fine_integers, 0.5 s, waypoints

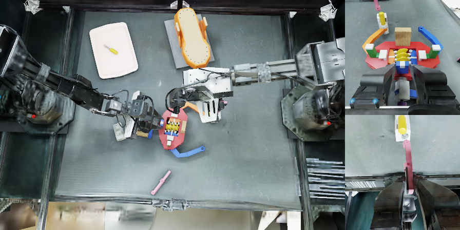R -18 -131 152, 4 -48 -88, 100 6 1, 9. L -59 61 65, -12 -85 -51, -99 14 0, 21. Camera -284 22 937, 28 0 -96, 2 -100 1
-1772,-13078,15198,18713,19870,-4634,940,-5896,6119,6508,14589,-16733,8309,2115

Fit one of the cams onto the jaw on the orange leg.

-1935,-13220,14164,18563,19902,-4698,0,-5910,6112,6520,14585,-16722,8313,0
